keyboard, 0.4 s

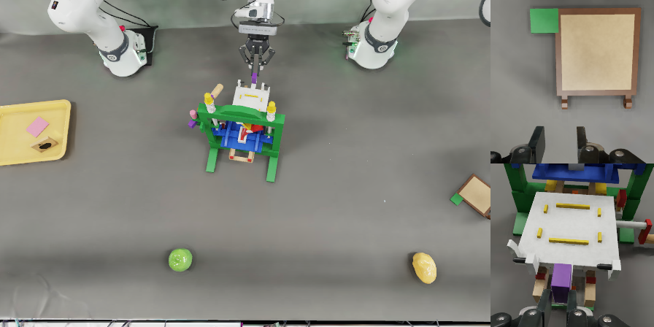R 0 917 663, -10 70 -70, -99 -2 12, 15. L 804 959 146, 3 100 -3, 72 -1 70, 29. Camera 1061, -4 95 32, 100 4 0

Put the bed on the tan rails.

R> f5 x15
